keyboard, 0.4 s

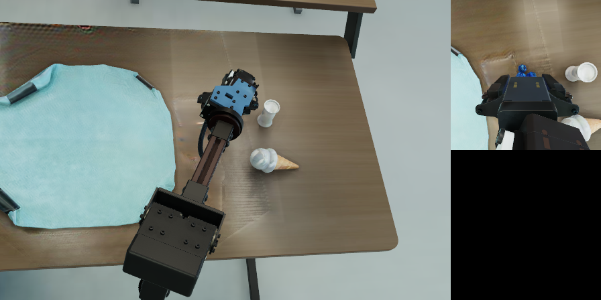R 123 680 437, 2 91 41, 100 0 -3, 47. Camera 743, 16 88 45, 98 -18 0

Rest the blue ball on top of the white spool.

> a1 f15 w2
